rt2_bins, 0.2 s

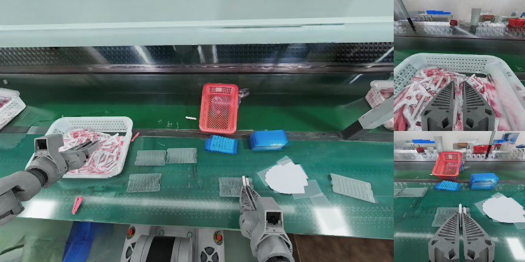R 451 -307 34, 74 3 -67, 4 -100 0, 6. L 607 306 52, 75 7 -65, 9 -100 0, 26. Camera 332 -165 611, 53 6 -85, 5 -100 -4

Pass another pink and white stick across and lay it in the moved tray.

0 127 129 124 128 128 130 255 127 128 120 129 128 125 198
